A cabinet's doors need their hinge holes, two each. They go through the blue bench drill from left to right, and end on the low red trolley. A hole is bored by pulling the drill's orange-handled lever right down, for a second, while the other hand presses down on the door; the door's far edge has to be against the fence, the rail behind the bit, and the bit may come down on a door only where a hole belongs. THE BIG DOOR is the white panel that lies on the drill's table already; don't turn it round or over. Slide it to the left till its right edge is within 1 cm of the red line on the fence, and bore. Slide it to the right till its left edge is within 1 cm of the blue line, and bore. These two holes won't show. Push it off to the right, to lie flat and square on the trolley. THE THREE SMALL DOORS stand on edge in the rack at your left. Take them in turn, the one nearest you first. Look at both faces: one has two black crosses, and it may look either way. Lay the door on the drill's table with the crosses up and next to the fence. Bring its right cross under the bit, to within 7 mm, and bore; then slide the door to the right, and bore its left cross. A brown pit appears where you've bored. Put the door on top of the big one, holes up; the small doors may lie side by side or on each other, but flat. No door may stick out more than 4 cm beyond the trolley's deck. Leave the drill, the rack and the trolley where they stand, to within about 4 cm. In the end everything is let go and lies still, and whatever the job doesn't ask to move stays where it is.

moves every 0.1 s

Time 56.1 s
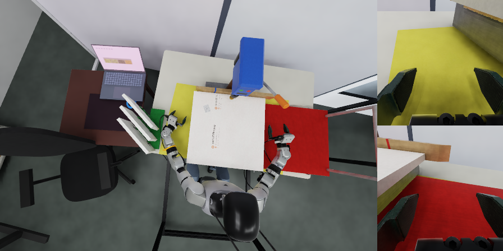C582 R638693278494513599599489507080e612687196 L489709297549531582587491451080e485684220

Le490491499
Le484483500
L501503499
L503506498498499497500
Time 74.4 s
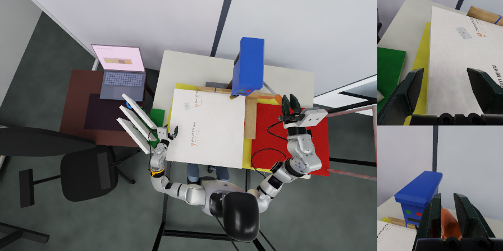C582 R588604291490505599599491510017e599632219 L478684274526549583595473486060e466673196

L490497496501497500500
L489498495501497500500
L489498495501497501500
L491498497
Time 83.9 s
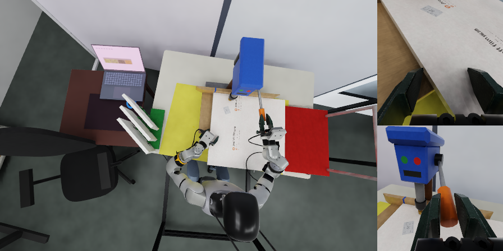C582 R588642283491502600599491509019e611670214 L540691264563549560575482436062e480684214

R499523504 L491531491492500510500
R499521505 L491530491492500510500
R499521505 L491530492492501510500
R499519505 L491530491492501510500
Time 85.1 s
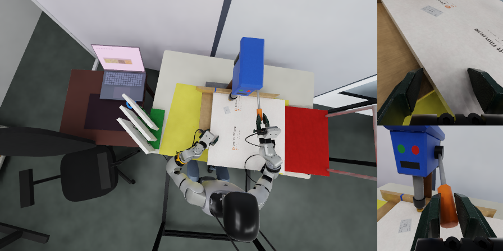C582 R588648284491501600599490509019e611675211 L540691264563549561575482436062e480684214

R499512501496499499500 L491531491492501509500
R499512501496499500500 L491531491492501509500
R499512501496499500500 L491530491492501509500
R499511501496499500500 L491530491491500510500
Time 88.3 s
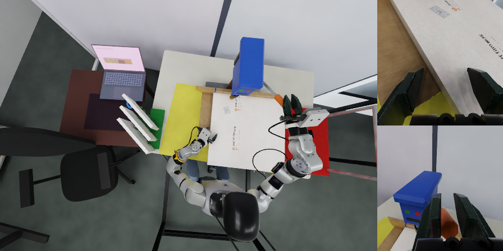C582 R589604291490505599599491510017e600632219 L538690267564549559576473440061e480684215

L499497502
L499497502
L499497503
L499497502
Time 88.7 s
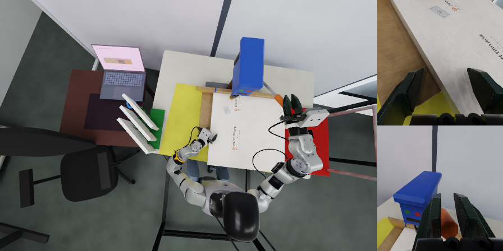C582 R589604291490505599599491510017e600632219 L538690267564549559576473441061e480684215

L499498502
L498498502
L498498502
L498498502
L498498502
L502498502
L506499502
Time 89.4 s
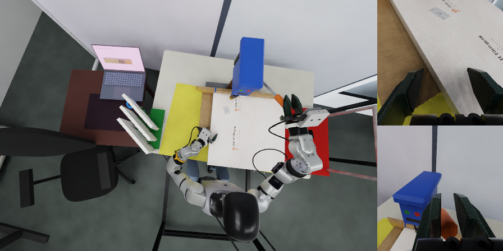C582 R589604291491505599599491510017e600632219 L538689267564549560576473441061e481684215

L511500501
L514501499500501499500
L515500499
L516500499
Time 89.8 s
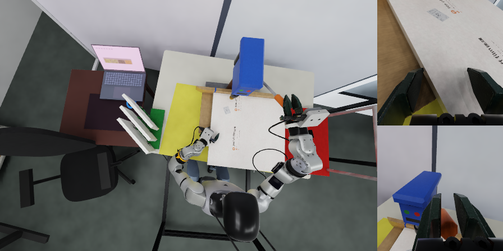C582 R589604291491505599599491510017e600632219 L541690268562549561577474442061e483685217

L525499496500504499500
L532499494499506498500
L539498491499508497500
L540497490499508497500
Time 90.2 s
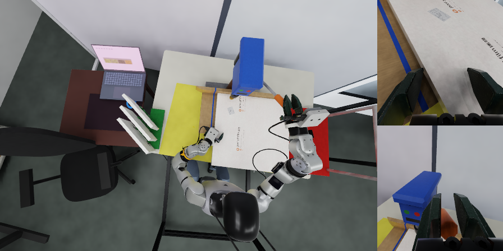C582 R589604291491505599599491510017e600632219 L548690268562550560577475441061e489686221

L538497491500507498500
L537497491500507498500
L535490491500507498500
L534483492500507498500
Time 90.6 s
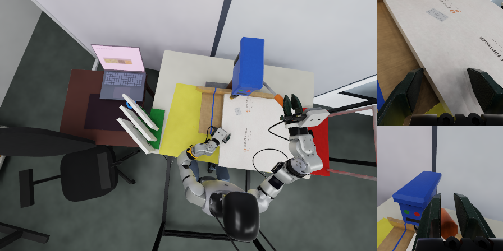C582 R589604291491505599599491510017e600632219 L557689267564550558575476438061e495686224

L532478491499507498500
L529477491498506498500
L527488491498506500500
L528493492498506499500e525498505
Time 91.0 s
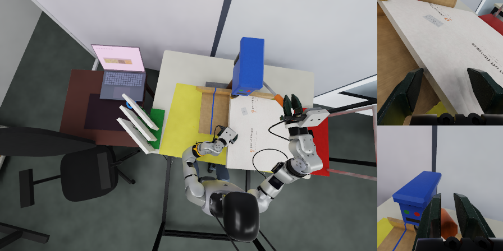C582 R589604291491505599599491510017e600632219 L567682266567549555572476435061e503682230

L530499492499506498500e525502502
L529503493500506499500
L526504496501505500500
L524505497501504500500
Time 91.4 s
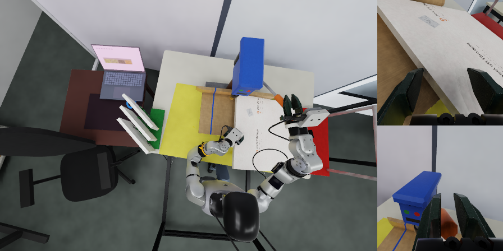C582 R589604291491505599599491510017e600632219 L575683265571549551568474431061e510682230

L526506495500504500500
L528506493500505500500
L529506492500506500500
L528506492500506500500
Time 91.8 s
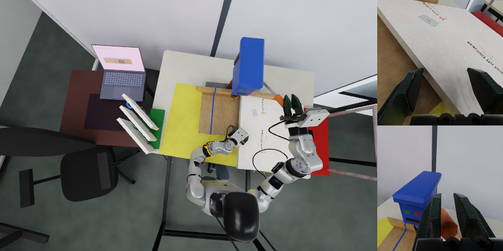C582 R589604291491505599599491510017e600632219 L583685265572549549566474429061e515681231

L527506493500505500500
L527505493500505500500
L527504493501505499500
L527503492501506499500
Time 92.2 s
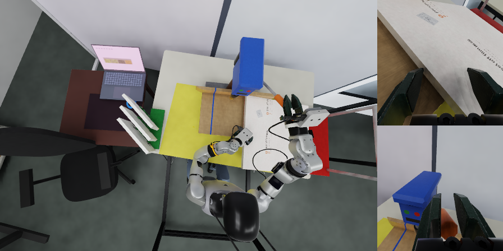C582 R589604291491505599599491510017e600632219 L589687264573549547564474428061e519680231

L527502492501506499500
L527502492500506500500
L528502492500506499500
L527502492500505499500
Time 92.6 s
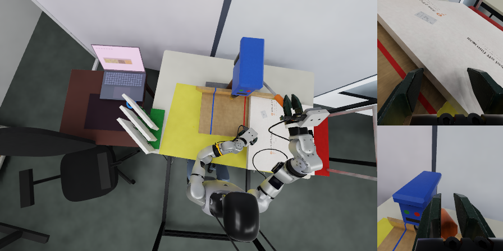C582 R589604291491505599599491510017e600632219 L598689264575549544561474425061e525677231

L528501491501505499500
L527500492501505500500
L527500491501505500500
L527499491501505499500
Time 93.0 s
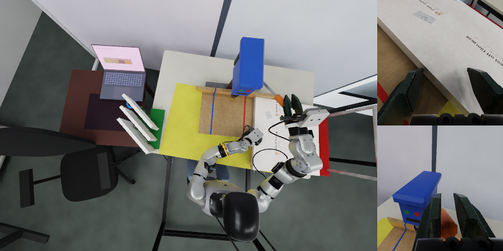C582 R589604291491505599599491510017e600632219 L605690263576550542559474423061e531674230

L527498491501505499500
L527498492501505499500
L522498492501505499500
L517496493501504498500
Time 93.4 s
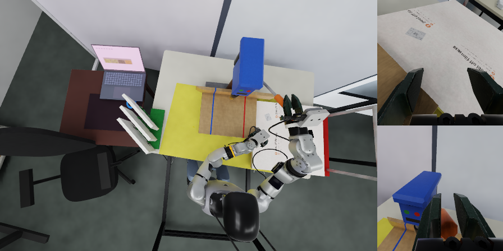C582 R589604291491505599599491510017e600632219 L614689260579549537554472421061e536670228

L505495498503501500500
L498493500505499500500
L488481498509496499500
L480472496512494498500
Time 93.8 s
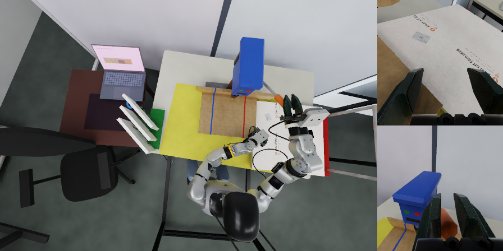C582 R589604291491505599599491510017e600632219 L610687262577547544559477422061e534672228

L473470496511493497500
L470472497510492496500
L467476499508492496500
L480481497506496497500
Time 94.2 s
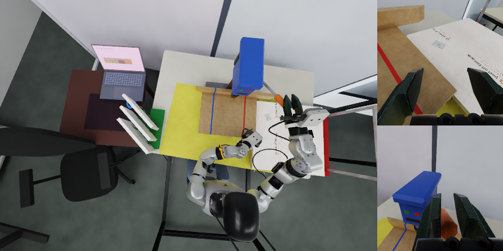C582 R589604291491505599599491510017e600632219 L598680263572540557567483428061e526678230

L478486498504496497500
L472491501502494498500
L464492504502492497500
L475492502502495497500
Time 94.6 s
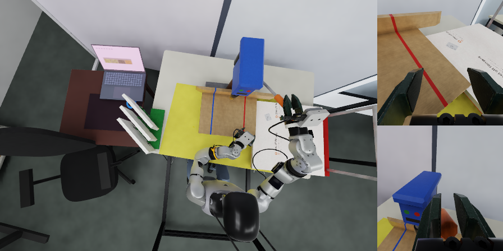C582 R589604291491505599599491510017e600632219 L587679266567538564573483434061e520682229

L475492501502495497495
L470492503502494497495
L463492504502492497500
L475492502502495497500
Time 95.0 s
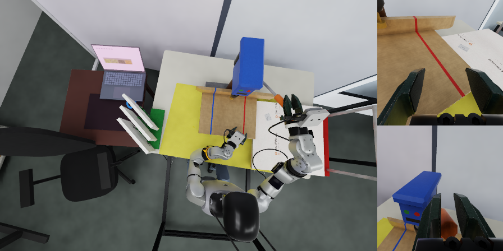C582 R589604291491505599599491510017e600632219 L576678267562536570578482440057e513685228

L475492502502495497500
L470494504502494497500
L463494505502492497500
L475493503502495498500
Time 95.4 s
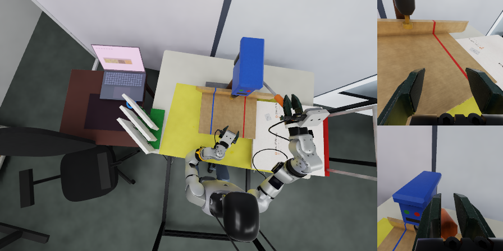C582 R589604291491505599599491510017e600632219 L563677269556533576583480448057e506688226

L475493503501495497500
L470495505501493497500
L462495506501491497500
L474494504502494498500
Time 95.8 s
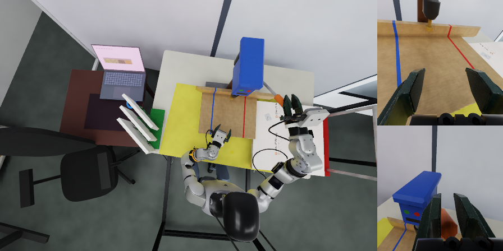C582 R589604291491505599599491510017e600632219 L552676271549531581587479455057e499689223

L474494504502495497494
L469495506501494497494
L462495507501492497500
L474494504501494497500
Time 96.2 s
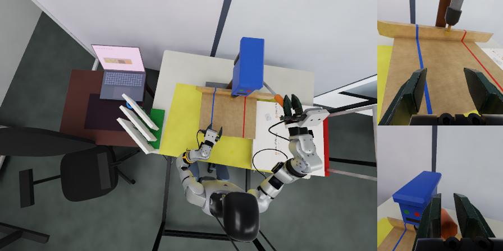C582 R589604291491505599599491510017e600632219 L541675274543530585590477462051e493689220

L474495504502494498500
L469495504502493498500
L461495506502490498500
L473494504501493497500
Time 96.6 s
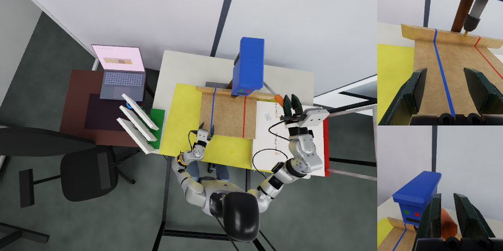C582 R589604291491505599599491510017e600632219 L530674275535528589593477471051e487689216

L472493502502493498500
L467494501502491499500
L459494501502489500500
L472494500502492499500
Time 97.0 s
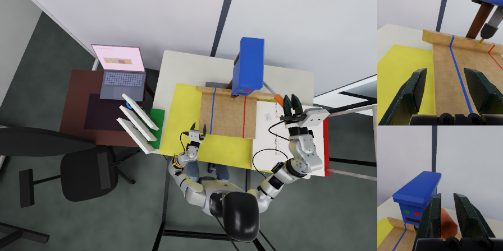C582 R589604291491505599599491510017e600632219 L516673276524526594596476482051e482688211

L471494499502492500500
L467493497502490501500
L459493496502488502500
L471494497502491502500
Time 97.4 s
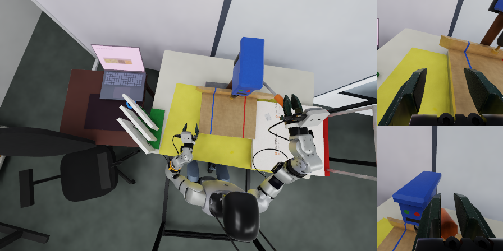C582 R589604291491505599599491510017e600632219 L504671275512525596597478494051e478687207

L470494496502490502500
L466494494502489503500
L458494492502486504500e487493481
L470494494502490503500e490494486
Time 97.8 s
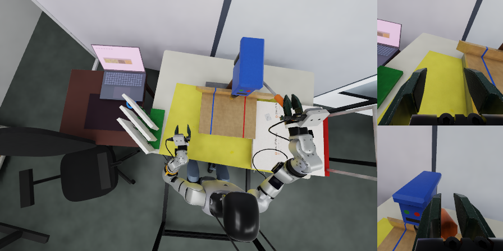C582 R589604291491505599599491510017e600632219 L494670273500524597598482505051e475686202

L471494492502490502500
L467495490501489502500
L460496487501486504500
L471496491501490503500
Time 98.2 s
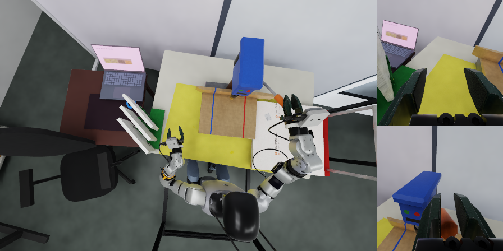C582 R589604291491505599599491510017e600632219 L483668269487522597597484517051e472684197

L471497488500489503500
L466499485499488503500
L460501481498486504500
L471500487499490503500
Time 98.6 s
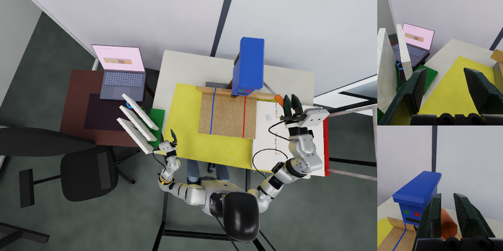C582 R589604291491505599599491510017e600632219 L471667264472522593594488532051e471684191

L472501485499490502500
L468503481497488502500
L462505476496486503500
L473503483497490502500
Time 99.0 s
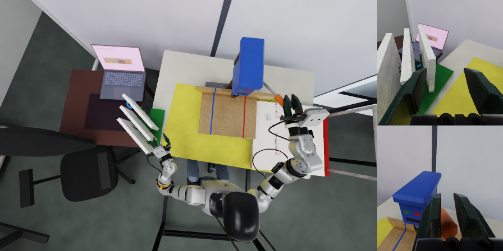C582 R589604291491505599599491510017e600632219 L461668257460523588590491543051e471684186

L472503482497489502500
L469505479497488502500
L465507476496487502500
L471504482497490502500
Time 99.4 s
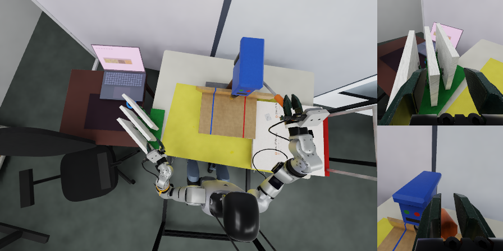C582 R589604291491505599599491510017e600632219 L452669251449525582584494554051e472684182

L475503484497491502500
L477504485497491501500
L479505485497492501500
L482505488497493501500
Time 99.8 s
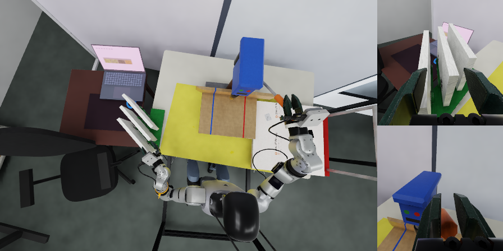C582 R589604291491505599599491510017e600632219 L446669246442526578580496560051e472684179

L485504489497494501500
L487504491497495501500
L490504493497496501500
L490504493498496501500
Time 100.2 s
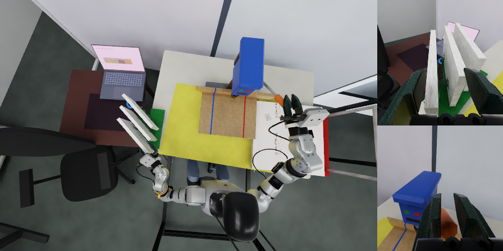C582 R589604291491505599599491510017e600632219 L443670245439526575577497564051e472683178

L490504492497496501500
L489504492497496501500
L489504492497496501500
L492502494498497501500
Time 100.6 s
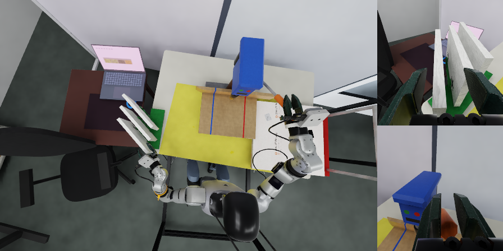C582 R589604291491505599599491510017e600632219 L441670243437527573575498566051e472683178

L494503495498497501500
L496503497
L496503497
L497503497
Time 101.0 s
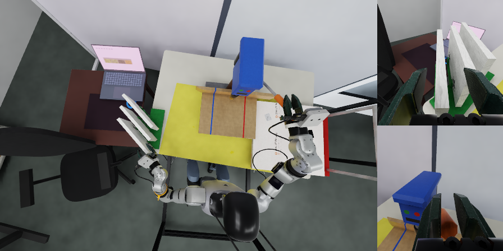C582 R589604291491505599599491510017e600632219 L440670242436526572575498566051e472683177

L497503498
L497503498
L497503498
L497503498
L497503498
L497503498
L497503498
L498503498
L499502499
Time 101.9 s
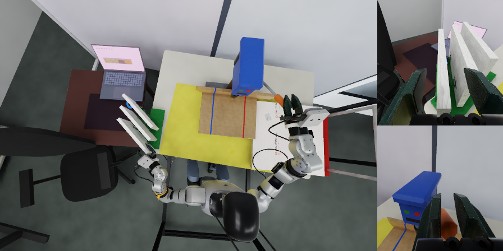C582 R589604291491505599599491510017e600632219 L440670242436527572574499567051e472683177

L499502499
L499502499
L499502499
L500502499
L500502499
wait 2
L499507500498500498500
L498512501496500496500
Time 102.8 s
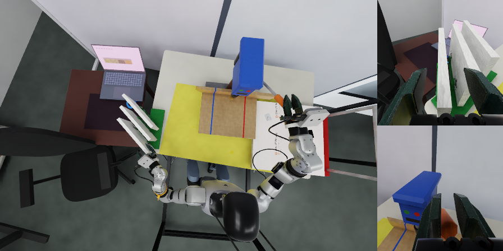C582 R589604291491505599599491510017e600632219 L439672242436528571574499567051e472683177

L496521502493500493500
L495528503491500492500
L495529504490500491500
L495528504490500492500
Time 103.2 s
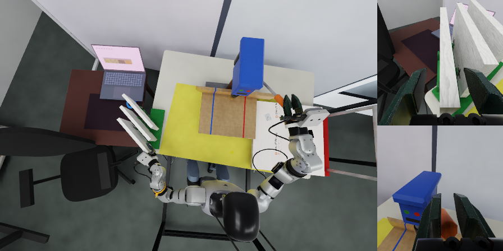C582 R589604291491505599599491510017e600632219 L438681243439542567573499568051e472683178

L497518503494500494475
L499511502497500497474
L500503501499501499460
L500500501500501500472
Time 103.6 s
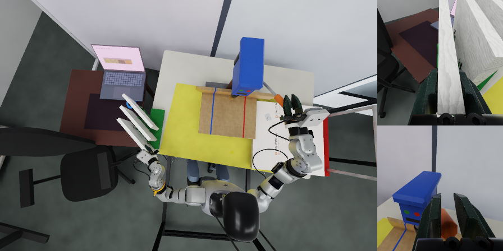C582 R589604291491505599599491510017e600632219 L437685243441547565574499568018e471683179

L499499500500500500483
L499499500500500500483
L499499500500500500483
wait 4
L500493500502500501490
L500487500503500502490
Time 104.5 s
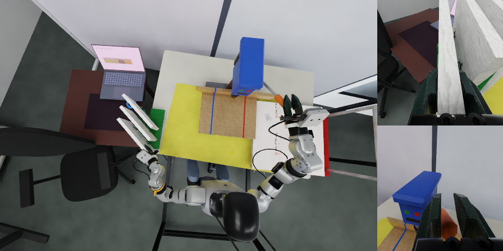C582 R589604291491505599599491510017e600632219 L437685243441547565574500567018e471682179

L500473500505499504490
L499459501508499507490
L498448502512499509490
L497446502513499509490
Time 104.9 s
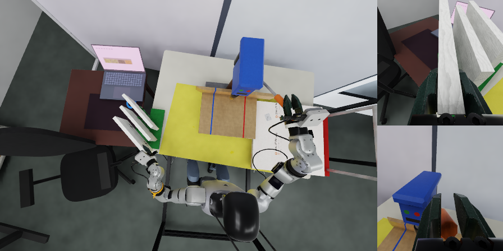C582 R589604291491505599599491510017e600632219 L437676243439542567574501567018e469680179

L494443505515498509490
L493439508516498509490
L488433510520495510490
L485428510522494510490
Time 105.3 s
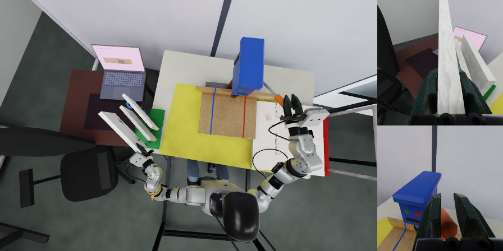C582 R589604291491505599599491510017e600632219 L435656246434523571573499568018e466673184

L490430517523495508490
L497434522523497505490
L510454529520501500490
L517471532516503496490
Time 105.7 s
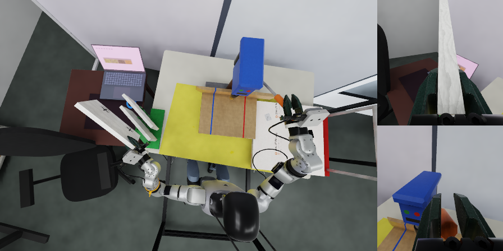C582 R589604291491505599599491510017e600632219 L434638255431504573572487568018e464666192

L522480532514504494490
L526484533513505493490
L528486533512506492490
L528489533511506491490e505492524
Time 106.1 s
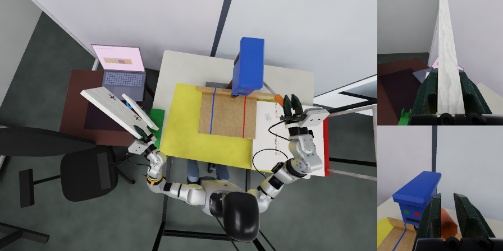C582 R589604291491505599599491510017e600632219 L443635267436502577574473562018e464663198

L520490523509504494490e505497519
L521491521509504494490
L522494523509504494490
L528490529512506492490
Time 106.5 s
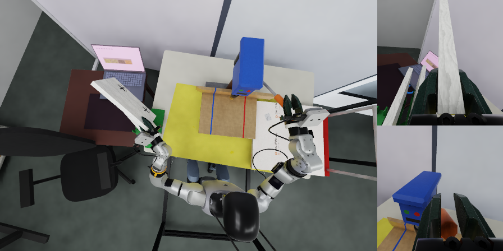C582 R589604291491505599599491510017e600632219 L451636276441502581574462555018e466662205

L521488520510504494490
L522495515509504493490e510508520
L527502513509505491490e513517521
L533499514511506490490
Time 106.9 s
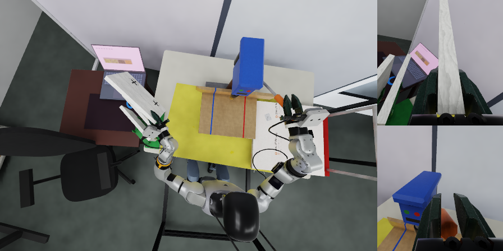C582 R589604291491505599599491510017e600632219 L459640283447506584572451549018e470666212

L535496506512506492490
L533500500513505490490
L536504498512507489490
L536505496512507489490
